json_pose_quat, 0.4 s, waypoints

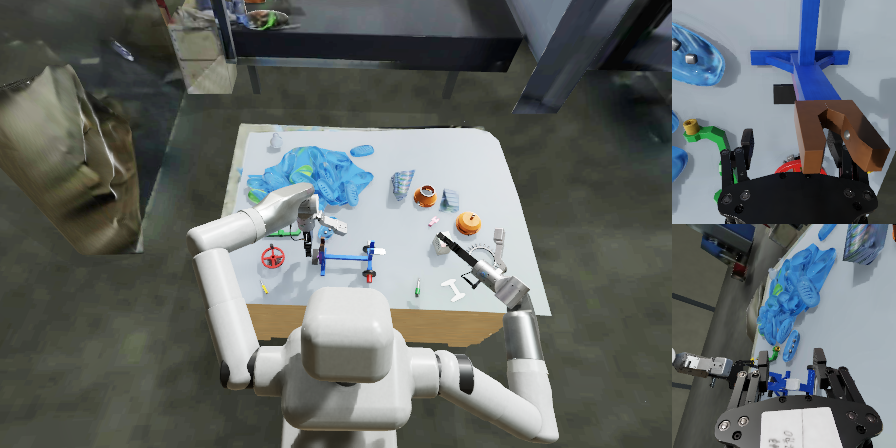R 438 -321 236, 78 60 -19, 18 -51 -84, 40. L 469 124 107, -2 -2 -100, -100 0 2, 68. Camera -122 19 1243, 51 1 -86, 3 -100 1
{"right": {"position": [0.438, -0.321, 0.236], "rotation": [0.475, -0.757, 0.144, -0.425], "gripper": 0.040}, "left": {"position": [0.469, 0.124, 0.107], "rotation": [0.016, 0.706, -0.708, 0.000], "gripper": 0.068}}

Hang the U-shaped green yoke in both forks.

{"right": {"position": [0.438, -0.322, 0.236], "rotation": [0.471, -0.760, 0.139, -0.426]}, "left": {"position": [0.509, 0.178, 0.109], "rotation": [0.063, 0.722, -0.688, 0.036], "gripper": 0.059}}
